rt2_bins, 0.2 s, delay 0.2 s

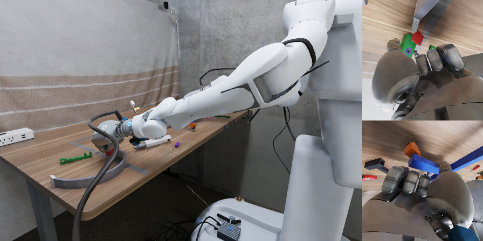R 547 -41 62, 8 42 -91, -98 21 1, 25, tips -48 -145 233, -46 -178 233, -20 -142 134, 1 -143 131, 21 -149 123. L 595 446 35, 41 -34 -85, 68 73 3, 51, tips -70 135 220, -70 198 221, -32 149 122, -11 151 120, 9 157 112. Camera -16 916 329, 50 -82 -27, -85 -52 0

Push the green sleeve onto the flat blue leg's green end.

0 128 128 128 128 128 128 255 128 128 128 128 128 128 128 128 128 128 128 128 128 128 128 128 128 128 128 128 128 120 128 128 128 128 128 128 128 128 128 128 128 128 128 128 128
